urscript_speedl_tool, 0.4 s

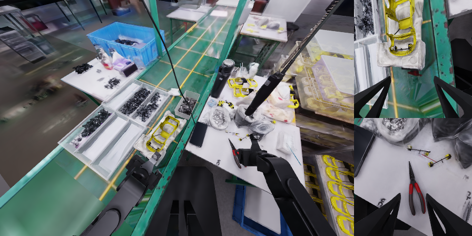R 326 531 104, -1 89 45, 100 1 0, 54. L -139 501 44, -1 88 48, 78 31 -54, 93. Base. Camera 599, -1 86 51, 100 1 0

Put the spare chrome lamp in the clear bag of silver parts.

speedl(in_tool([-0.001, -0.002, -0.007, 0.00, 0.01, 0.00]), a=5) # right
rq_move(116) # right
speedl(in_tool([0.000, 0.000, 0.000, 0.00, 0.00, 0.00]), a=5) # left
rq_move(15) # left
set_base([0.000, 0.000, 0.000])
